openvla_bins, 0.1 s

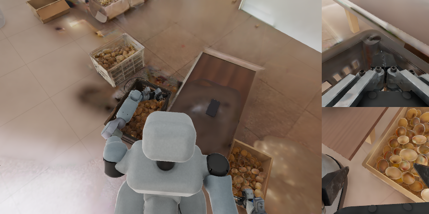R 453 503 1074, -9 -10 99, 99 -9 8, 101. L 52 -95 1499, 82 -5 57, 37 81 -46, 0. Camera 1520, 1 -50 -86

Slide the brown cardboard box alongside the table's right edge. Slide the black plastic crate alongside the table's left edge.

128 128 128 128 128 128 255 127 128 128 127 128 128 0
